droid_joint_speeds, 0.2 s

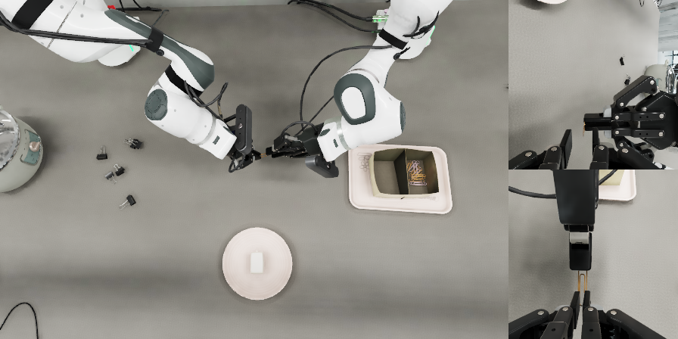R joints -3 41 47 -115 0 166 -57, 471 4 134, 0 57 -82, 100 1 1, 8. L joints -22 24 -13 -121 -89 141 44, 469 54 153, 0 -82 -57, 0 -57 82, 27. Camera 835 42 1035, -34 -4 -94, -1 100 -4

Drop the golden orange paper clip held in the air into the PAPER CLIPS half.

[-0.02, 0.01, 0.02, 0.00, -0.06, 0.00, 0.05, 1.00, -0.01, -0.01, 0.02, -0.01, 0.00, -0.01, 0.00, 0.71]
